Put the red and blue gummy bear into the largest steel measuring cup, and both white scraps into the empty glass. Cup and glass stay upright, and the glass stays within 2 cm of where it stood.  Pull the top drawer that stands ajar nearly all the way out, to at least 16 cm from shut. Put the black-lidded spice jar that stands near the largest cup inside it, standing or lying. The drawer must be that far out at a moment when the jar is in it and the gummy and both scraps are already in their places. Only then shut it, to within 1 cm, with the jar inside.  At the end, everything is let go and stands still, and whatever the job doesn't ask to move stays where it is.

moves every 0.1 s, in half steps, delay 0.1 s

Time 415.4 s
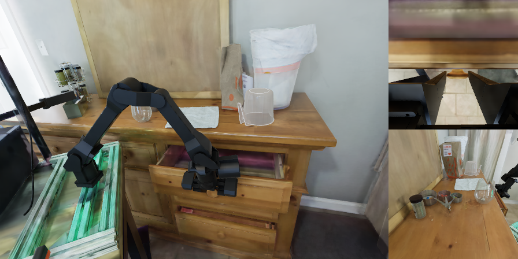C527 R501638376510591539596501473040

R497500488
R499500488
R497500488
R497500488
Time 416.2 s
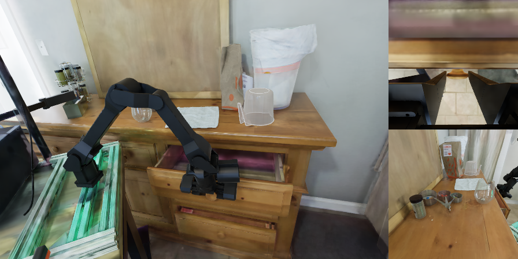C527 R500638373510591539596501473040

R499500490498500500490
R497500490498500500504
R499498490
R499500492
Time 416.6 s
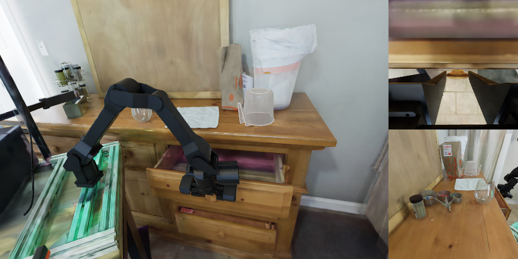C527 R500638371510591539596501473040

hold
hold
hold
R502498498500500500524
R500500498500500500524
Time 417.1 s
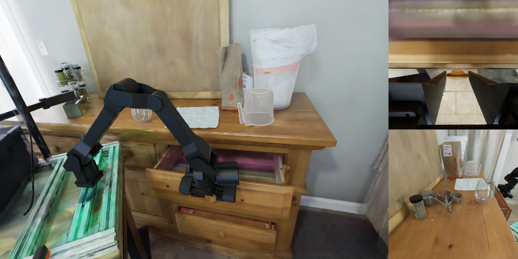C527 R500638370510592539596501473047

R500500500500500500516
R498502502
hold
hold
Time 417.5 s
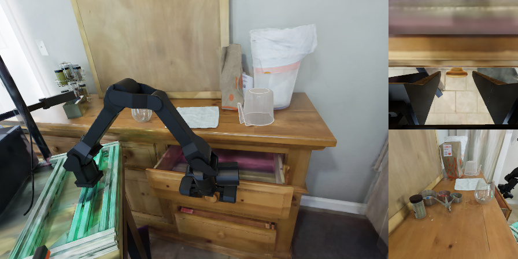C527 R500638370510592538596501473063

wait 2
R496454496500510498500
R491408493502518498500
R483388508506526497500
R472392525508530495500
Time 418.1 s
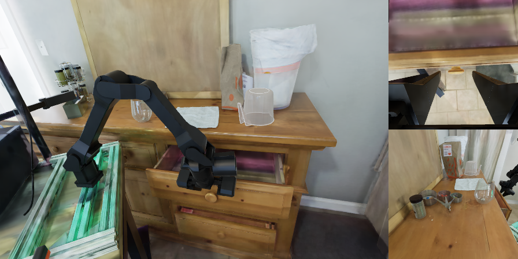C527 R498624370515591538593500463063

R468398538509534493500
R466400542509534493500
R466400542511534493500
R466400542511534493500
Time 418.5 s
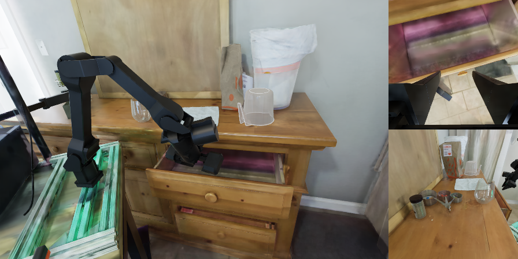C527 R492604378529588538582498442063

R466402540512534495500
R466400542509534493500
R466402542509534493500
R464402542509534493500
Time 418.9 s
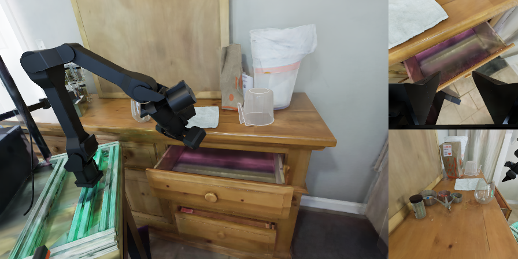C527 R486584387542584536566499425063

R480440522508522495500
R495480507502508498500
R500502498
hold
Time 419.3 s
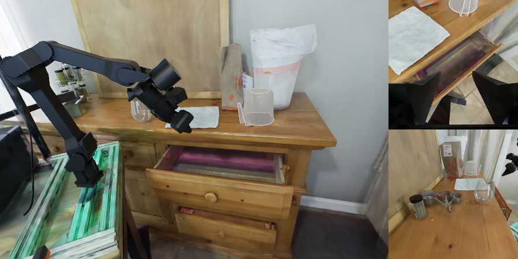C527 R483576390547582533558500419063

hold
R502498504
R508492521500494500500
R517482548500488500500
R524474576500484500500
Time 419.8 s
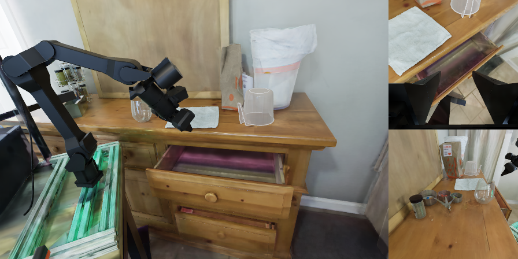C527 R485575394545582535562500421063

R527468602500480498500
R523464626500476498500
R514464653502474498500
R498464675502470498500
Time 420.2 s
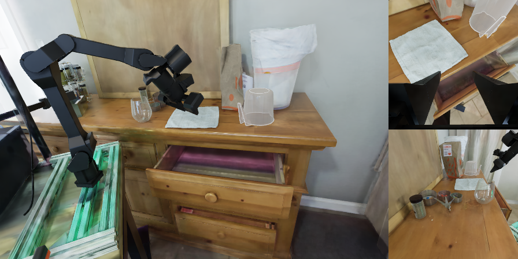C527 R489568419540582542574499432063

R476466694502468498500
R453470706502466498500
R426472713504466496500
R397478710504466498500
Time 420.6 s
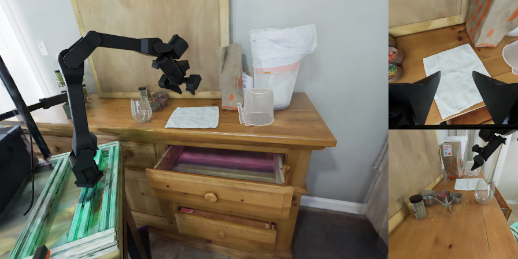C527 R480563459530580551587498452063

R370482701506468499500
R350488685506468499500
R336492664506470499500
R327496639506472499500
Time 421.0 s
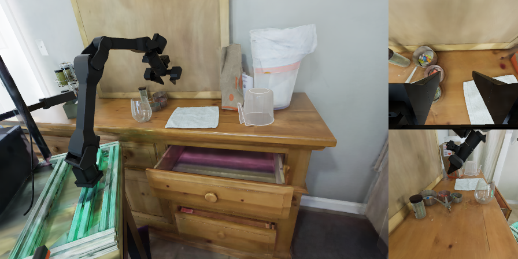C527 R451561497517578560596499473063

R333498612504474500500
R344502587504478502500
R370502562504482502500
R402502542502488502500
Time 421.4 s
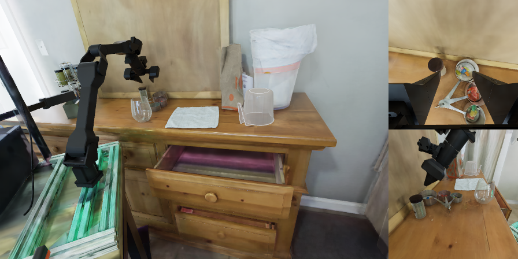C527 R419561515507576564599501489063

R444500524502494500500
R479498508
hold
hold
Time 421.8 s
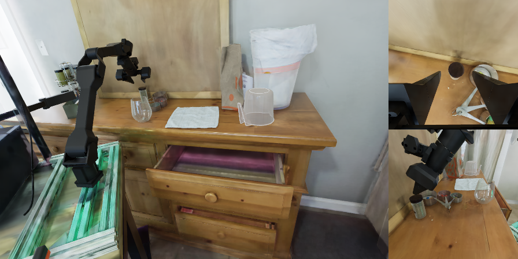C527 R412562518505576565600500492063

hold
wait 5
R501522512
R506562534
R506578538
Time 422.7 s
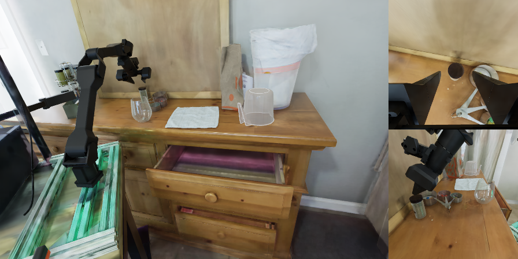C527 R413565521505575566600500492063

R504548520
R500512504
hold
hold
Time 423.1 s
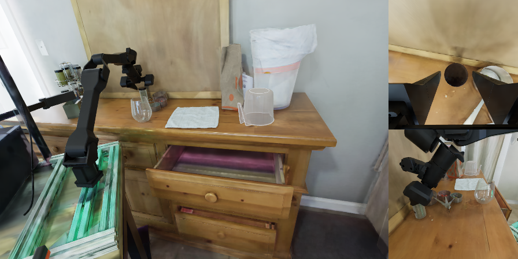C527 R413572523505576565600500491063

hold
hold
R500502500498500500470
R498502500498500500470
R500500500500500500483
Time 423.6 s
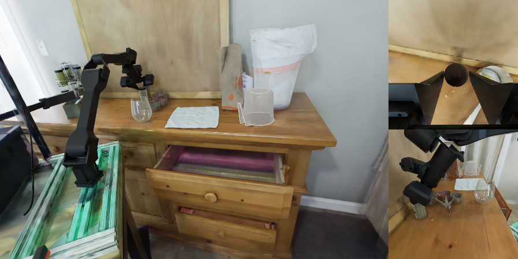C527 R413572523505576564600500492040

R500498500500500500493
R500502500500500500493
R500500500500500500493
R502468482
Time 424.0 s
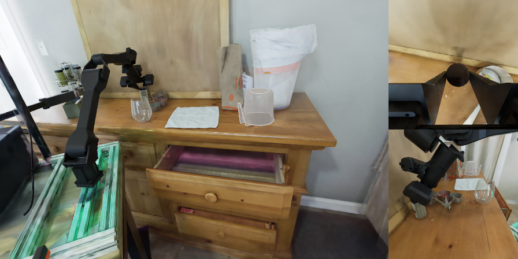C527 R413572523505576565600500492040

R506436463
R521424450500506500490
R531426447502508500490
R534436444500508500504
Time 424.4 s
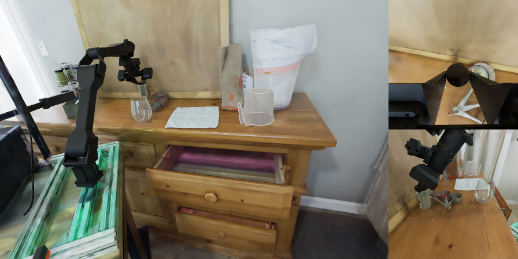C527 R417559515507577564599500489040

R534436444500508500500
R521458466
R507486487500502500490
hold
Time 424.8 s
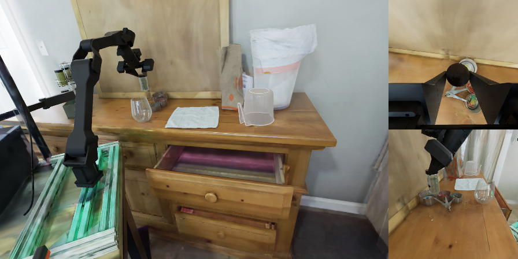C527 R421551508510576564599500485040

R500500500500500500504
hold
hold
R510502497500500500490
